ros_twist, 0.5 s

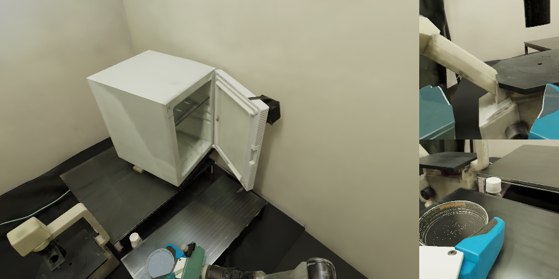R 377 -101 169, 91 35 -24, 36 -93 0, 112. L 509 233 210, 100 -9 3, -8 -98 -15, 143. Camera 34 5 1041, 50 -56 -66, -76 -65 -1

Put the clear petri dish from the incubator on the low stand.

right_twist: {linear: {x: 0.002, y: 0.000, z: 0.006}, angular: {x: 0.01, y: -0.01, z: -0.01}}
right_gripper: {position: 0.128}
left_twist: {linear: {x: 0.000, y: 0.000, z: 0.000}, angular: {x: 0.00, y: 0.00, z: 0.00}}
left_gripper: {position: 0.143}
